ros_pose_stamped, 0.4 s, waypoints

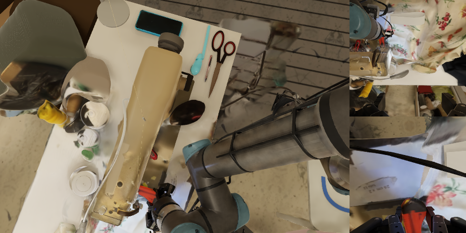R 387 139 24, 37 -5 -93, 15 99 0, 42. L 367 296 439, 49 -2 -87, 0 100 -2, 88. Camera 358 5 841, 5 -17 -98, -95 -30 0
right_pose: {position: {x: 0.3865, y: 0.1390, z: 0.0240}, orientation: {x: 0.074, y: 0.979, z: -0.013, w: 0.188}}
right_gripper: {position: 0.0418}
left_pose: {position: {x: 0.3671, y: 0.2960, z: 0.4391}, orientation: {x: -0.003, y: 0.967, z: -0.010, w: 0.253}}
left_gripper: {position: 0.0876}

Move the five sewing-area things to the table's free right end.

right_pose: {position: {x: 0.3453, y: 0.1419, z: 0.0469}, orientation: {x: 0.068, y: 0.980, z: -0.012, w: 0.188}}
right_gripper: {position: 0.0013}
